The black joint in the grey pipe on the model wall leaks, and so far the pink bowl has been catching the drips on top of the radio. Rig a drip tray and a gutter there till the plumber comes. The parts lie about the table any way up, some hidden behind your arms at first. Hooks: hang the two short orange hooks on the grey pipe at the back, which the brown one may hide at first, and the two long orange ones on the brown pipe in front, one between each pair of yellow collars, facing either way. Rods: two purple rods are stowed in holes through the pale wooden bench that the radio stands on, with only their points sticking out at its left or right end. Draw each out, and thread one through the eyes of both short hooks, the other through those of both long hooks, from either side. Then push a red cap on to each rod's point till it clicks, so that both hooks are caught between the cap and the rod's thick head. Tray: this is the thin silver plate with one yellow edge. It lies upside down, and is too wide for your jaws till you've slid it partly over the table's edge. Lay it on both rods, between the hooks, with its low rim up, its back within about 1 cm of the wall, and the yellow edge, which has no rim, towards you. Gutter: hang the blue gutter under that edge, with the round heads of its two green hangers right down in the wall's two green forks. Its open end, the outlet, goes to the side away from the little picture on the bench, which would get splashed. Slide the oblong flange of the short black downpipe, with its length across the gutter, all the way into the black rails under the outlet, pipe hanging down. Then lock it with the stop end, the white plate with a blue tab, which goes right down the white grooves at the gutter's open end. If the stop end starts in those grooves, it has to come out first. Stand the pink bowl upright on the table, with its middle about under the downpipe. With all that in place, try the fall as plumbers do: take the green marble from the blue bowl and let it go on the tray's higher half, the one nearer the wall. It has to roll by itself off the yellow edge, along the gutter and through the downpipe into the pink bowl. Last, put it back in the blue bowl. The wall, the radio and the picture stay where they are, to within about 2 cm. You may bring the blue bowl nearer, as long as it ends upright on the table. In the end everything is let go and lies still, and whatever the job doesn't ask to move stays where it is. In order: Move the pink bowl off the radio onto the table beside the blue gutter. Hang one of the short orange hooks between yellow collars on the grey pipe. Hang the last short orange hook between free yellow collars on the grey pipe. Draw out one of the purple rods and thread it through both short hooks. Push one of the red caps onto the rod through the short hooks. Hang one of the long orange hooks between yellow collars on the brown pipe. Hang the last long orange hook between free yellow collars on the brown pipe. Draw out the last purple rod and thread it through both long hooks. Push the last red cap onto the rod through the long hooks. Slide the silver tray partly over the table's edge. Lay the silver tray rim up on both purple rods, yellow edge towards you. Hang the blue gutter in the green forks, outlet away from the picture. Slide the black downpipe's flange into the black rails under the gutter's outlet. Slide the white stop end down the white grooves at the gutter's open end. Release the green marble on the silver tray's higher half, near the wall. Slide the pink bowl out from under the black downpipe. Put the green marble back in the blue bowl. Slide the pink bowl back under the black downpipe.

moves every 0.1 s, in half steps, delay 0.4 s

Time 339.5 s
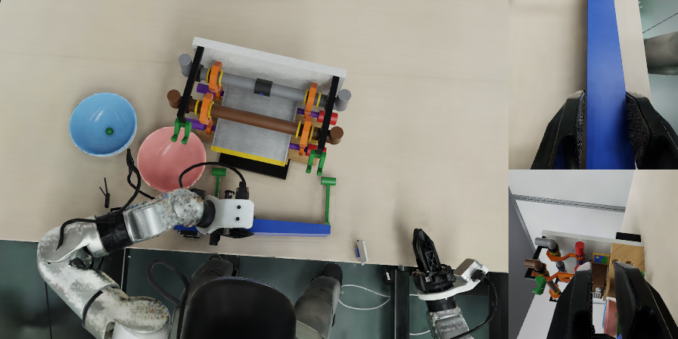C575 R574710279474485595504599516016e559704209 L503726282571570494492499400027e431684266

L511462480
L516444469505506495490
L519438463511514490490
L516436457520522485490
L518432453526526482490
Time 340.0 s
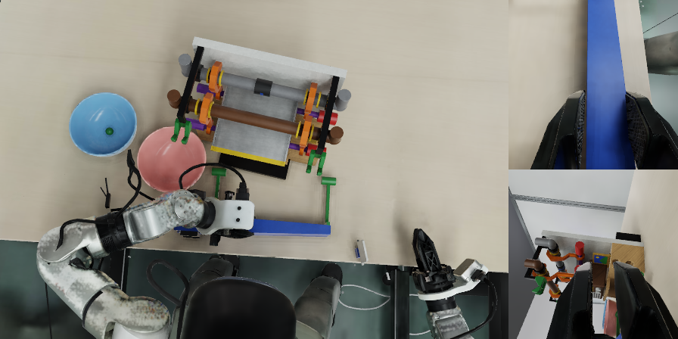C575 R574710279474485595504599516016e559704209 L504724281571571495493500400027e431683266

L516432453531528479490
L514434456534528481490
L506440483538518484490
L501446508540510486490
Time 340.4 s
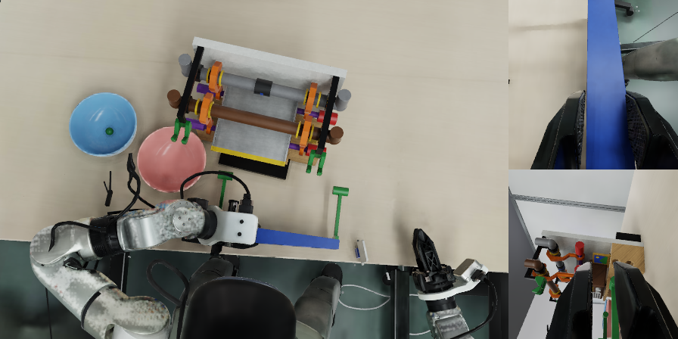C575 R574710279474485595504599516016e559704209 L506714275575566495483511402027e429679265

L496452531543502488490
L495454539545498490490
L495456539547500489490
L495458535547502491490
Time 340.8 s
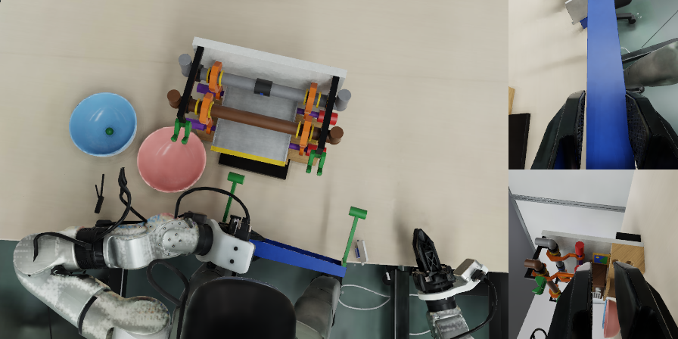C575 R574710279474485595504599516016e559704209 L507704271580561499474532409027e426675262

L498460527547506491490
L501460520547508491490
L499466522547508491490
L496468527547508491490
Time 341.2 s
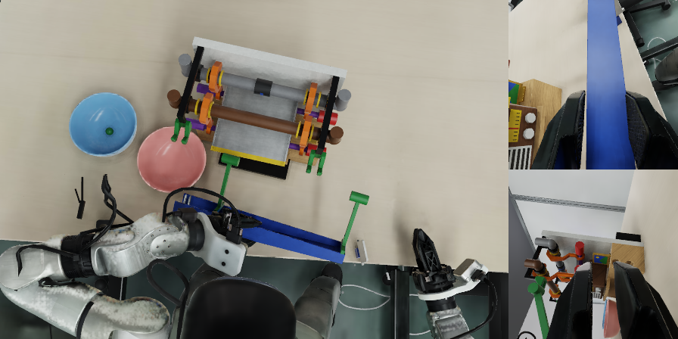C575 R574710279474485595504599516016e559704209 L505697277582555514477556420027e423670258

L491476536549504491490
L486480544549500491490
L482492531549502487490
L478502515546504483490
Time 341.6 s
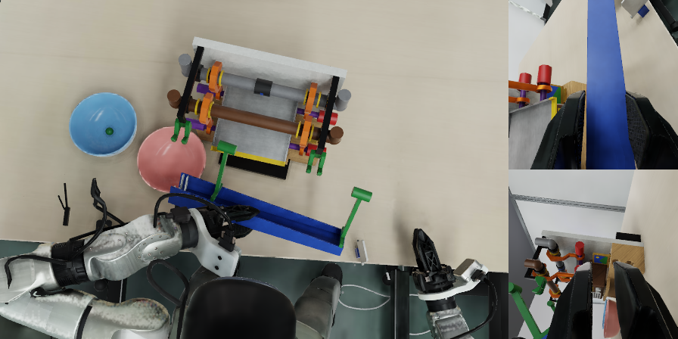C575 R574710279474485595504599516016e559704209 L505692281586546524476576439027e422666254

L469516508536498485490
L465516507526494484490
L465518509518490487490
L469516508515490490490
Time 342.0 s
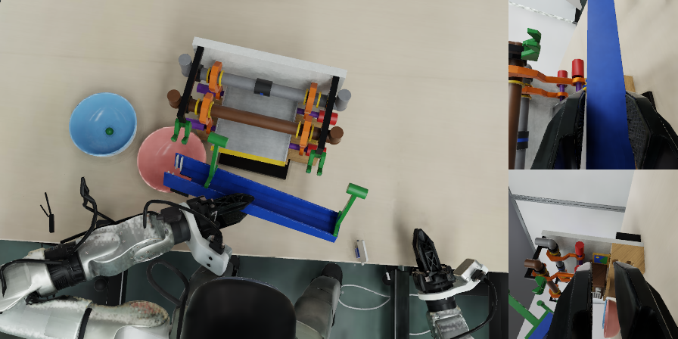C575 R574710279474485595504599516016e559704209 L501691287588531536483591463027e421663250

L475514508511492492490
L475512510508492497490
L479510509504492499490
L481510507502492502490
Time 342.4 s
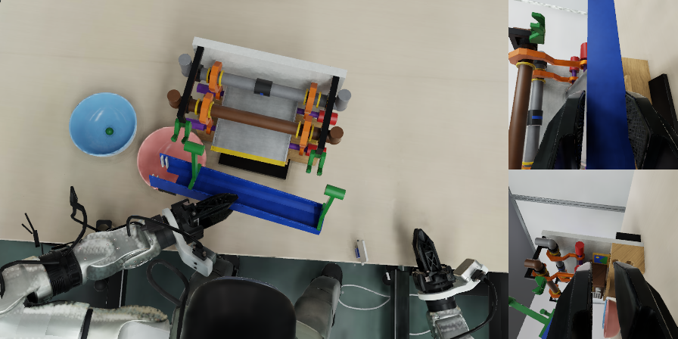C575 R574710279474485595504599516016e559704209 L495694288588518543492596474027e421660248

L483510507502494500490
L481512509504494499490
L483510508502494500490
L490506503
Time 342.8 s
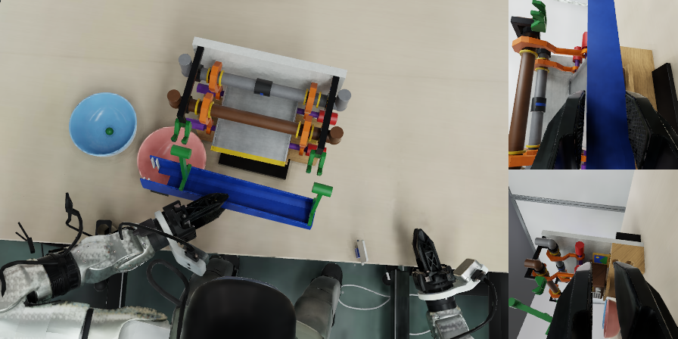C575 R574710279474485595504599516016e559704209 L492695289587516547495597478027e421660247

L494504501
L496504501
L496504501
L496504503
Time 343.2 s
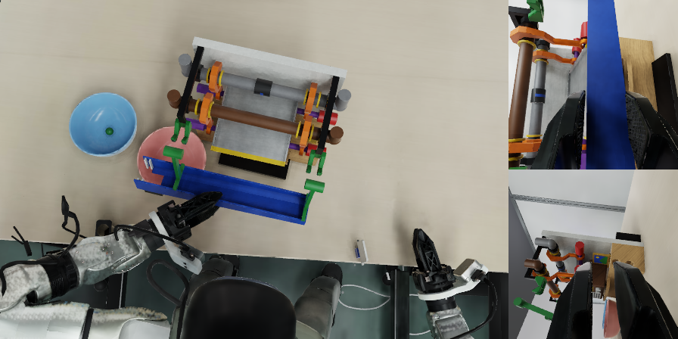C575 R574710279474485595504599516016e559704209 L490697290585515550495598479027e421660247

L496502501
hold
hold
hold
hold
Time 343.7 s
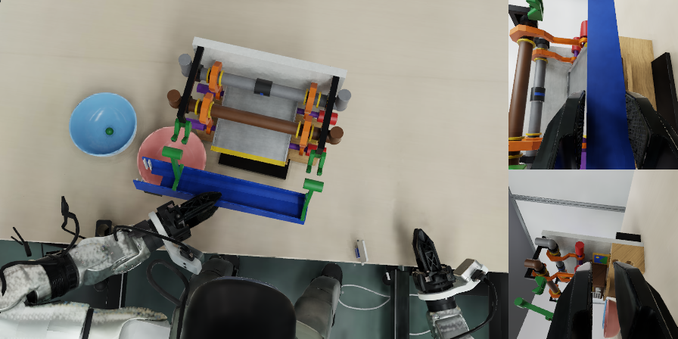C575 R574710279474485595504599516016e559704209 L490697290585515550495598479027e421660247

L503498506496500501490
L506498511492502501490
L507496517488502502490
L507494519486502502490
L505494523486500502490
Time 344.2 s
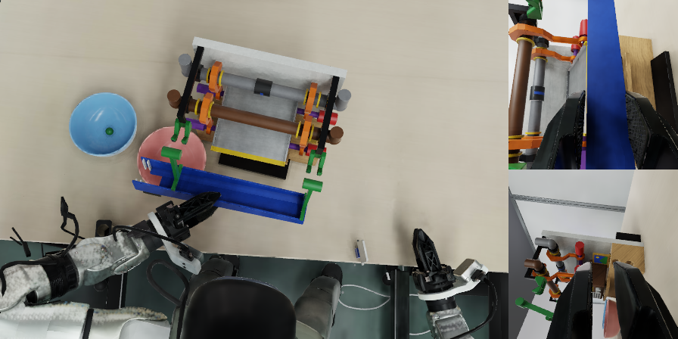C575 R574710279474485595504599516016e559704209 L489697290585515550495598479027e421660247

L508494527488500502490
L505504521492500499490
L504514516
L502516512504500499490
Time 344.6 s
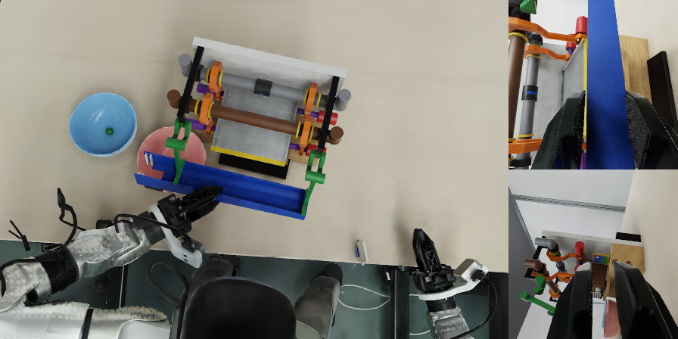C575 R574710279474485595504599516016e559704209 L490697293585521548492596472027e421661248

L502512512510502501490
L502508514514500500490
L502504516516500498490
L502502516516500498490
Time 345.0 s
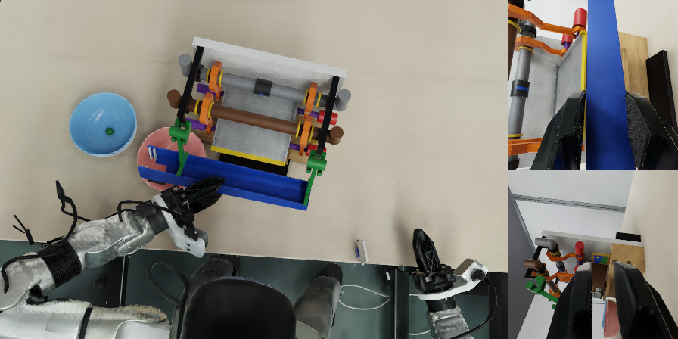C575 R574710279474485595504599516016e559704209 L491699296585521548494595468027e420666249

L502504516518500497490
L502502516518500497490
L502502516518500497490
L502502514516500498490
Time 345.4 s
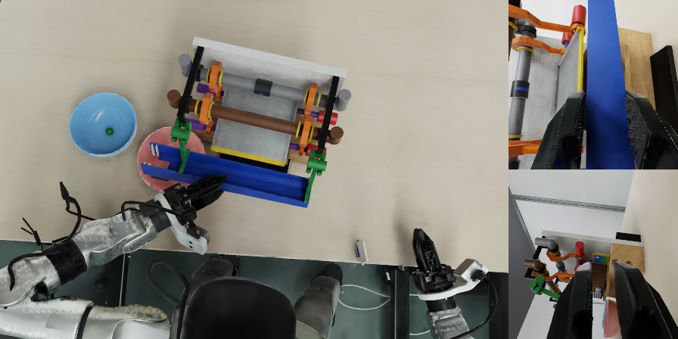C575 R574710279474485595504599516016e559704209 L492700298586517549495597476027e420671250

L504500516516500498490
L504500516516500498490
L504500516518500497490
L502500516516500498490
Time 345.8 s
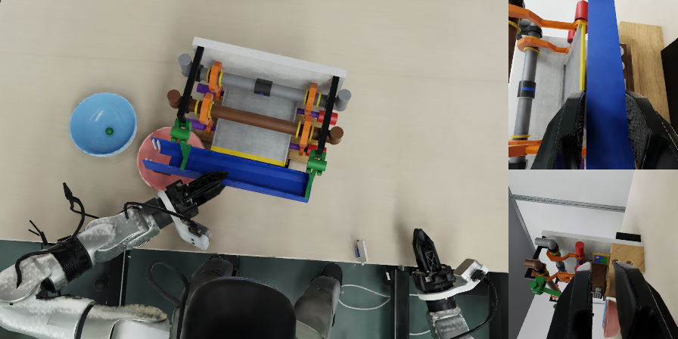C575 R574710279474485595504599516016e559704209 L492701300586510550497599485027e421675251

L502500514516500498490
L501498510510500499490
L501498506
L500498502502500500514
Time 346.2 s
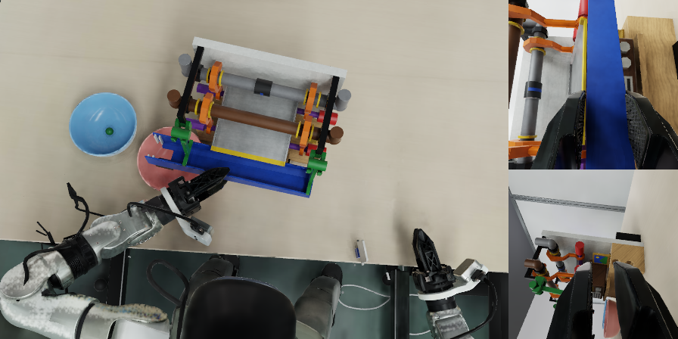C575 R574710279474485595504599516016e559704209 L493702303586504551499600494027e422679252

L500498502502500500510
L502498502502500500506
hold
hold
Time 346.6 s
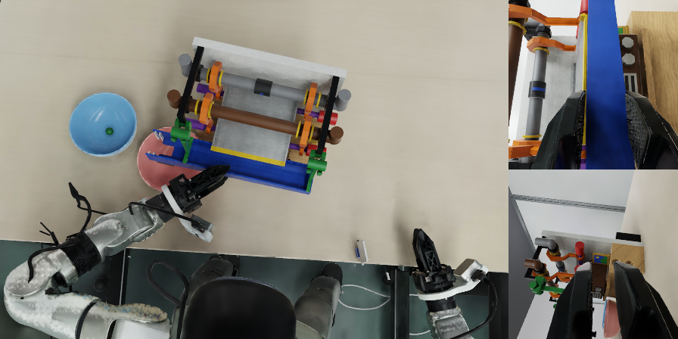C575 R574710279474485595504599516016e559704209 L493702304586501551500600498030e422681252

hold
hold
hold
hold
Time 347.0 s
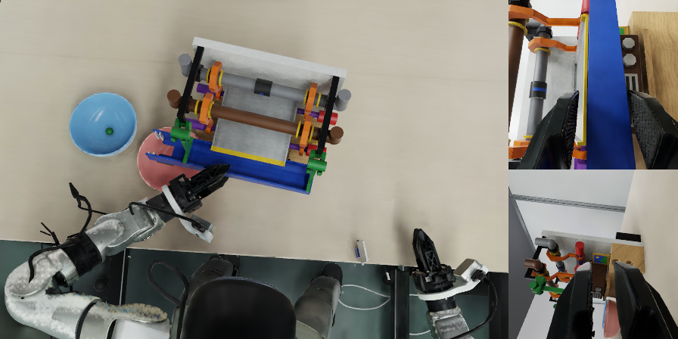C575 R574710279474485595504599516016e559704209 L493702304586500551501600498037e422681252

hold
R492512489499498490500 L485498492
R487522480497498480500 L471500484
R477538467495496466500 L456500472498498500500
R472546462494494458500 L450498463494498499500
R472550460493494452500 L448502463486494500500
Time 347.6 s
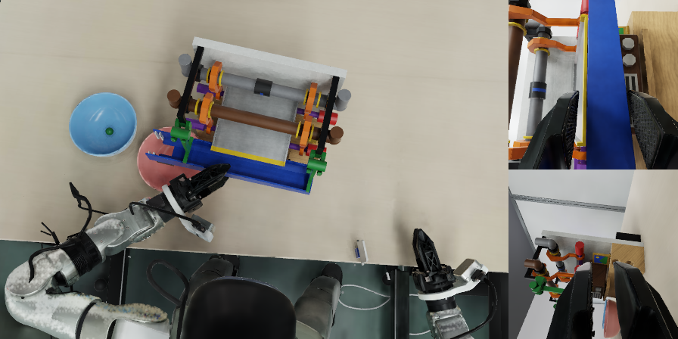C575 R574710279474484595505598517016e559704208 L492702304586501551500600498037e422679251

R472548460493494451500 L453502466480488499500
R472544462493494451500 L448508463472482500505
R473540464493492451500 L440512460466476501505
R473536467493492451500 L433518457462474499500
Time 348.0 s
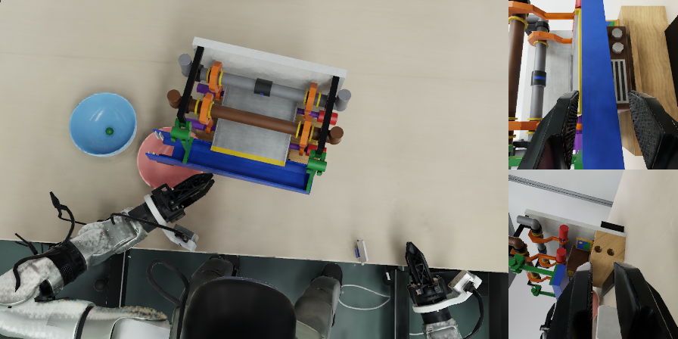C575 R570717272470494595526596514016e556703203 L483703298584505553497600495037e420671248

R473532469493492452500 L431520457459472498500
R476526471493492452500 L431522455457474496500
R476522475493492451500 L429524456457474496500
R477516479493492451500 L427524456457474496500
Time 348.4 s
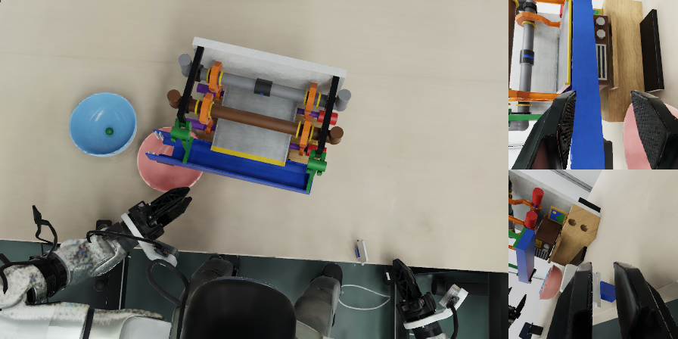C575 R565724265467507594551585512016e551702197 L473705292578518561495597478041e422657247

R479512481493494451500 L423526456455472496500
R480504485493494451500 L425526456455472496500
R480500489493494451500 L425526458455474494500
R481494495491492453500 L428524460456474492500
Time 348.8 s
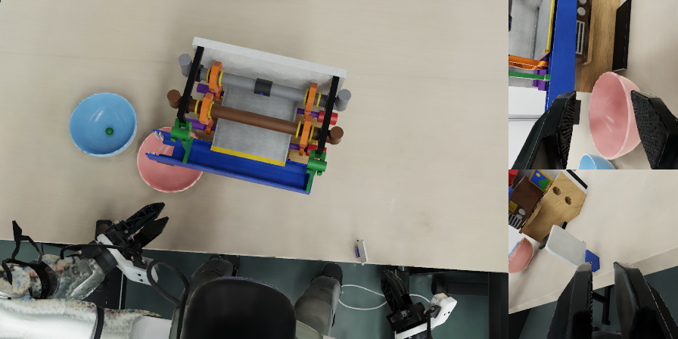C575 R561728261467520592572568511016e546699192 L462708284570531564501590456041e426649248

R483490496491492453500 L428524462456474492500
R484484498493492452500 L432524465456474490500
R484482498493494452500 L435526467456476488500
R484478502493494452500 L439524468458476486500
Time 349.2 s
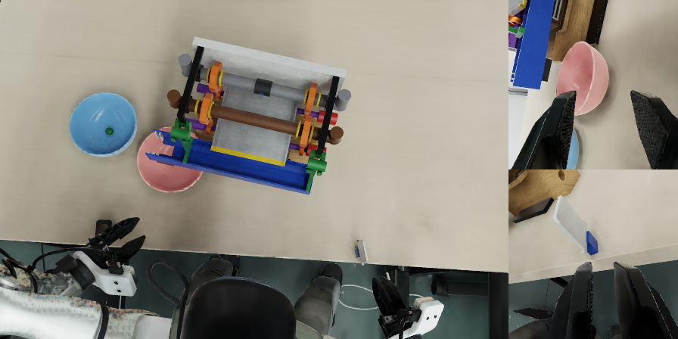C575 R558728259472532590588545512016e541696188 L451711278564544564511576436041e427648249

R484476504493494452500 L441524472458476486500
R486480504494494460500 L444522478459476484500
R490484501495496468500 L447520483463476481500
R494492501495498482500 L454516492469478480500
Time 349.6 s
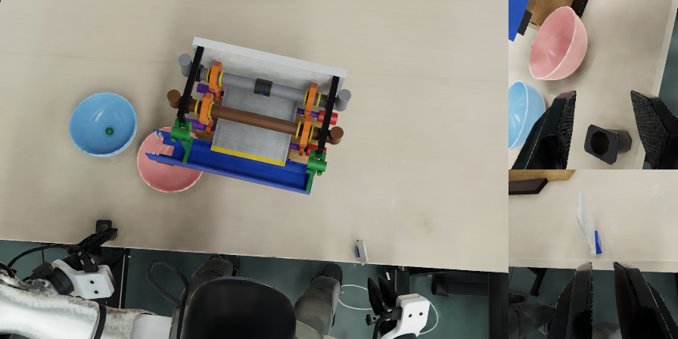C575 R556724259479542588597520514016e537693185 L442715273561552560526558423041e424651248

R496498499497500492500 L459514498475478481500
R497504496 L462512505479478483500
R499506494e507486493 L464514505481478482500
R499506494e509486493 L466518503481478482500
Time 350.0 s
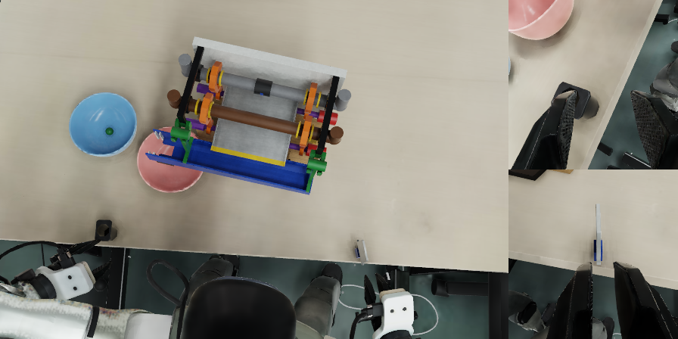C575 R554720260485547587599501517016e536690183 L435720270561559554542534416041e421658245

R497504496 L468522505481478482500
L470524504484478484500
L474522504486480486500
L478518501488484490500
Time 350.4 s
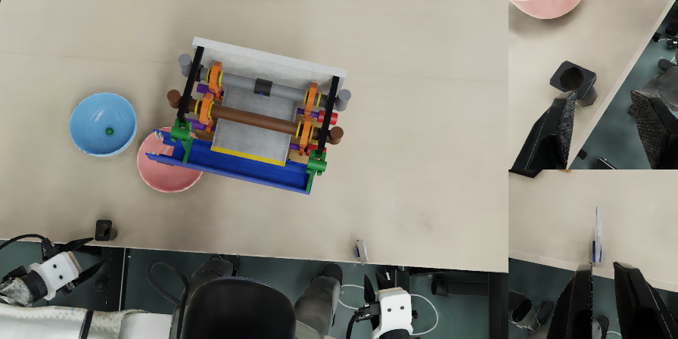C575 R554721259486549586599499517016e536689182 L432722272564555555554518418041e419664241

L480516501491486493500
L482516501491488495500
Re514488496 L484516500493488495500
Re514486496 L484516500493488495500
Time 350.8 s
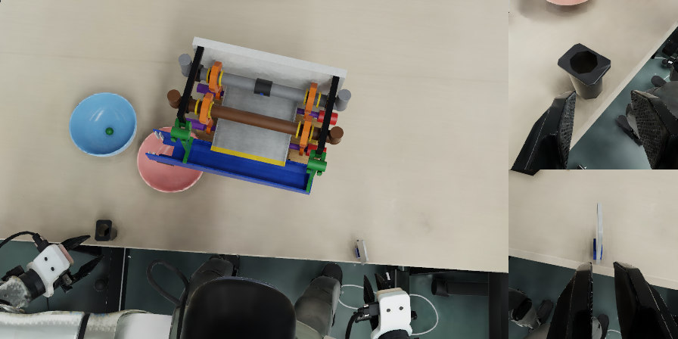C575 R554721260486549586599500516016e537688182 L430725274564550558564506423041e418668239

L483512496494492499500
L485508494494496503500
L487506492495498505500
L488506490497498505500
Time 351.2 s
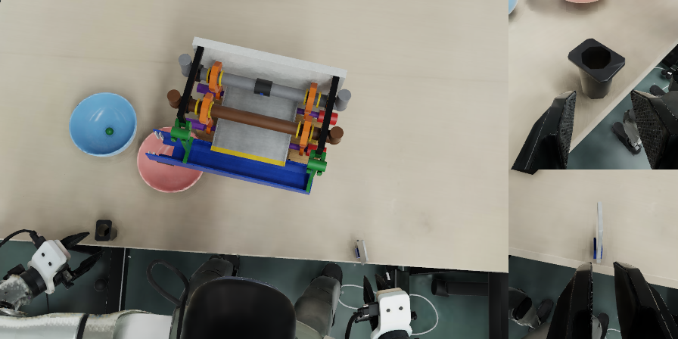C575 R554721259485549586599500517016e537688182 L429727276564547561569501427041e418671238

L488506490495498505500e498498488
L489506492497498505500
L495504495
hold
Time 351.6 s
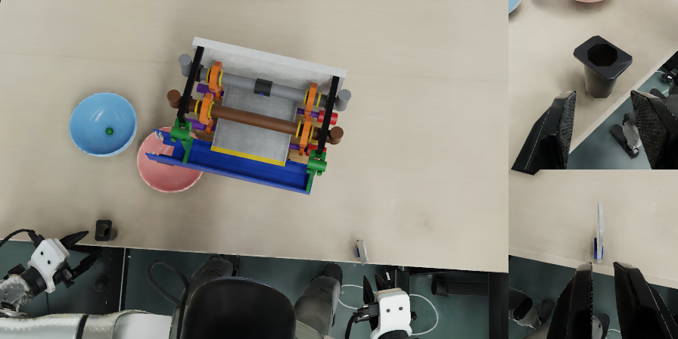C575 R554721259486549586599500516016e538687181 L428727276564547561570500428041e418672237

L497504492
L497502494
hold
hold
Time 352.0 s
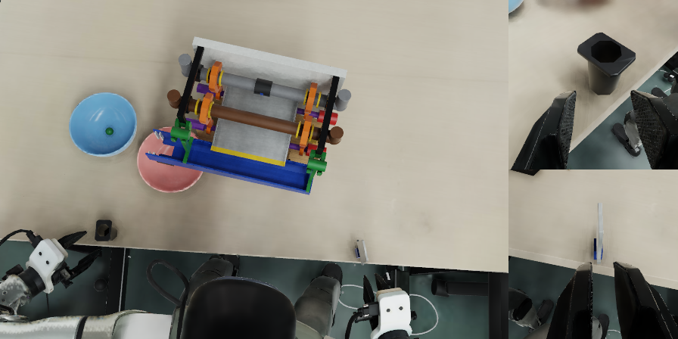C575 R554721260486549586599500516016e538687181 L427728276562548562570500429041e418672236

hold
hold
L509510509
L518518516
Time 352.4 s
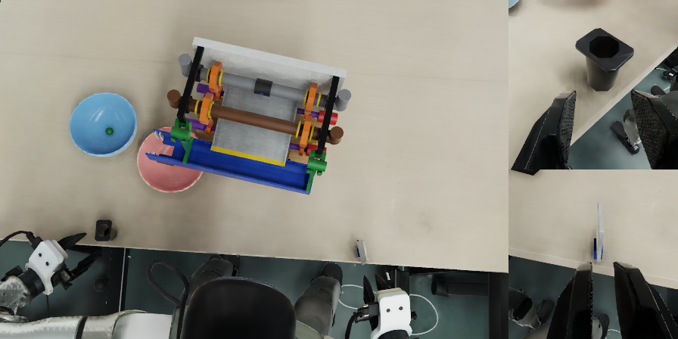C575 R554721259486549586599500516016e538687181 L427728275562549561570500429041e418672236

L520518513
L519518507496500501500
L517516508
L517514508
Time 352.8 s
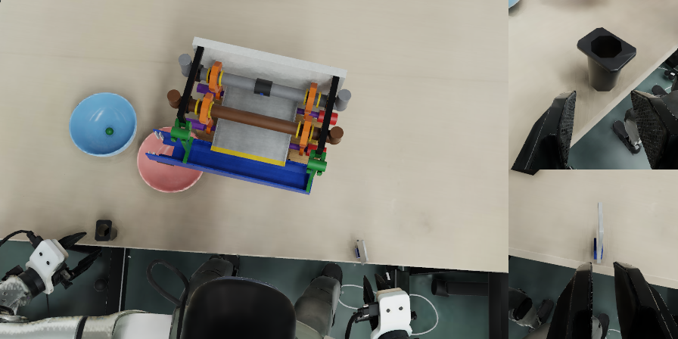C575 R554721259486549586599500516016e538687181 L428729277562548562570502429041e418672237

L513512508
L513512506
L513510508
L513510508
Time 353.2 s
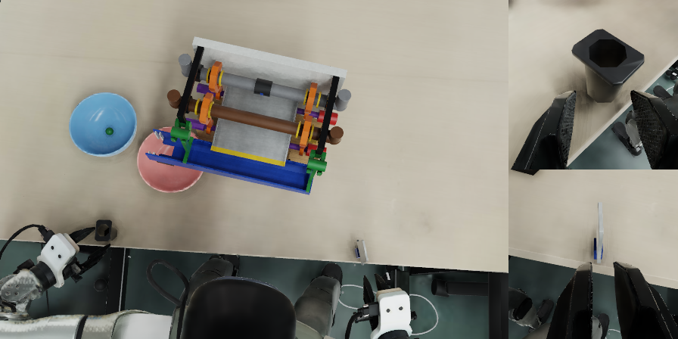C575 R554721259486549586599500516016e538687181 L431731279561550561570501429041e418673237

L511508505
L508504501
L506502499
L504500499500500498473
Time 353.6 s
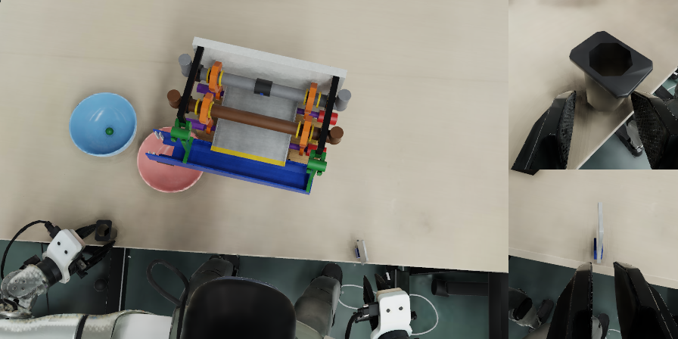C575 R554721259486549586599500516016e538687181 L432733281561550561570501429041e418674238

L504500499500500498473
L502500500500500498485
L504500499500500498488
L502500500500500498488
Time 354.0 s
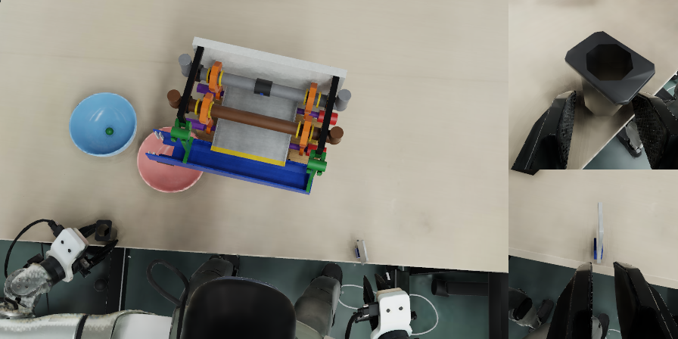C575 R554721259486549586599500516016e538687181 L433734281561550561570501429030e418674238

L502500500500500498488
hold
hold
hold
hold
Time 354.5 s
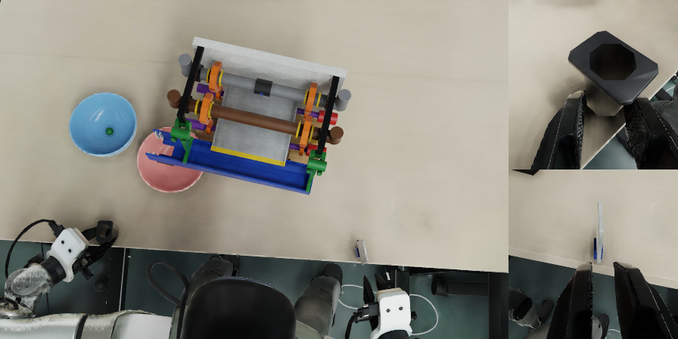C575 R554721259486549586599500516016e538687181 L434734281562550561570500429027e418674238

L500482500
L500462500
L505446509
L511442521
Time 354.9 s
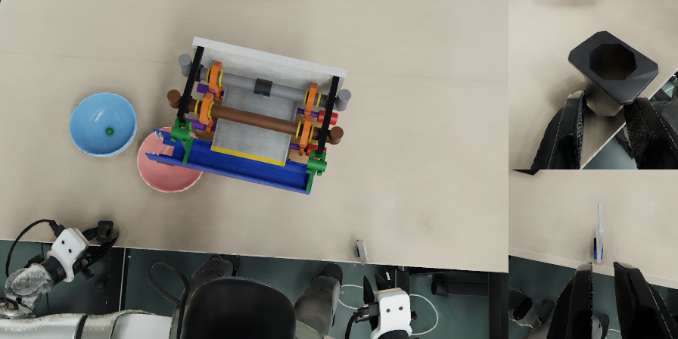C575 R554721259486549586599500516016e538687181 L434734281562550561570500429027e418673239

L520450544504504497490
L527456561504506497490
L525466565
L525470565500506498490
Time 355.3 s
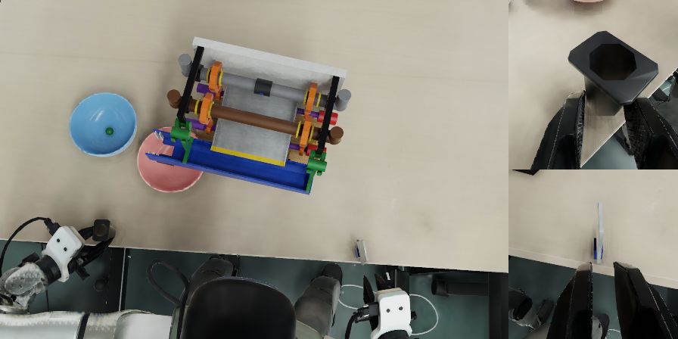C575 R554721259486549586599500516016e538687181 L434726281562551560570499428027e419667241

L528470569500506498490
L528468569500506500490
L530470568500508502490
L532470570500512502490
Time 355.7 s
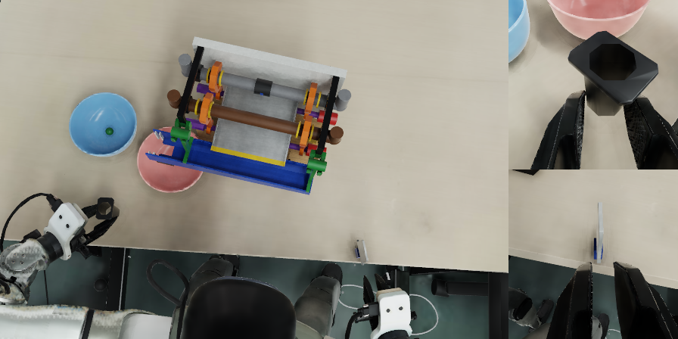C575 R554721259486549586599500516016e538687181 L438720292564550559568499427027e420662244

L528472571500510502490
L527484563501512504490
L524494553501512504490
L520498544501512504490
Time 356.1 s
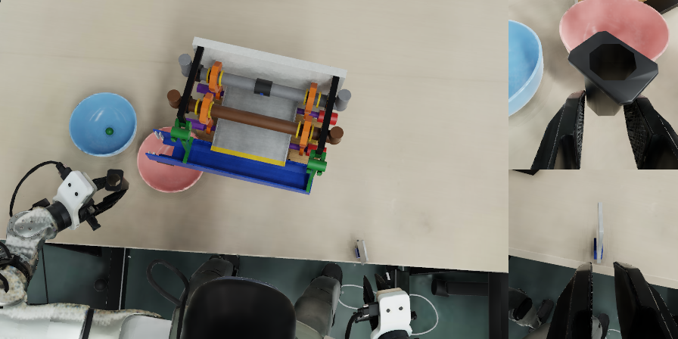C575 R554721259486549586599500516016e538687181 L443715304567548556565498424027e420663246

L513498536501508506490
L510494531503508506490
L505492520505504503490
L504498512505504503490
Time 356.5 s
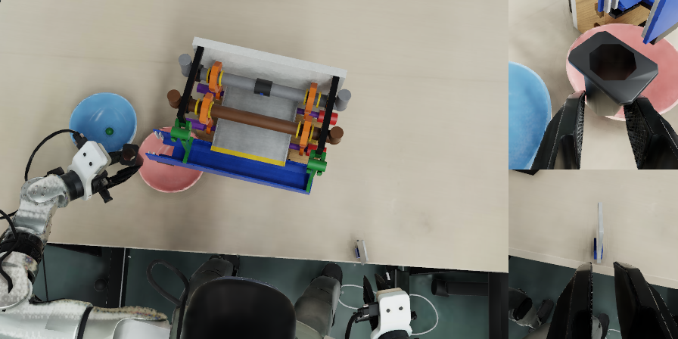C575 R554721259486549586599500516016e538687181 L449714314572548550559497419027e420670249

L507502507504506501490
L509502509506508501490
L509500509506506501490
L510498511506506501490
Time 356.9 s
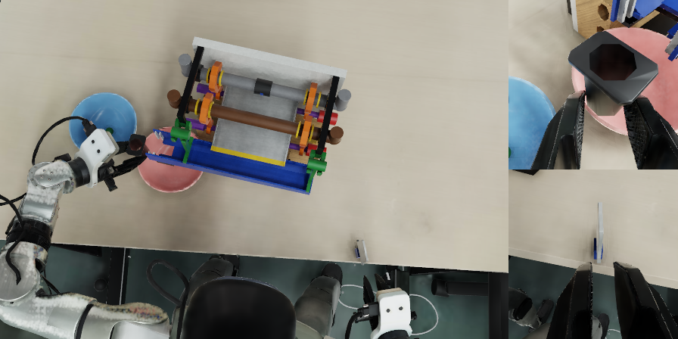C575 R554721259486549586599500516016e538687181 L450716317572550548556497418027e421674252

L510496511508506501490
L507492509508506501490
L505488507508504501490
L503486510506502499490
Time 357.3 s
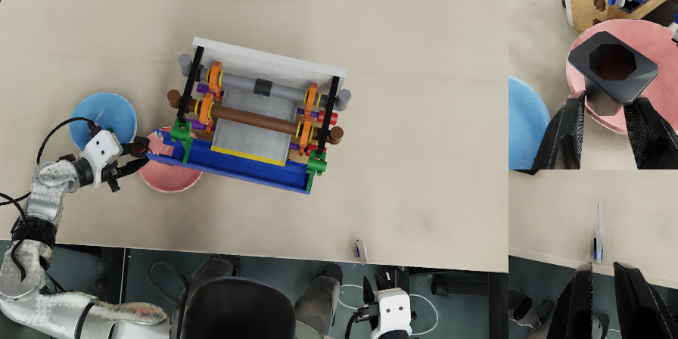C575 R554721259486549586599500516016e538687181 L452719317574551545554497416027e422676253

L503484510506502499490
L503484510506502499490
L503484508506502501490
L503486508506502501490
